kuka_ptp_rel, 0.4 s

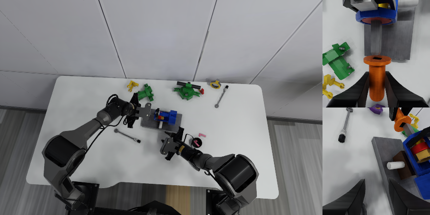R joints 40 106 -25 -9 -39 -29, 273 -50 53, 54 59 -60, 84 -37 39, 37. L joints -28 112 -75 -4 37 73, 387 92 84, 27 -18 -94, -95 13 -30, 26. Camera 58 -45 958, 38 3 -92, 5 -100 -1

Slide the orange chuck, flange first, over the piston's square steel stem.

R: GRIP(37.7)
L: PTP_REL {A1 -0.06, A2 -0.05, A3 0.00, A4 0.03, A5 0.06, A6 -0.08}
L: GRIP(0.0)
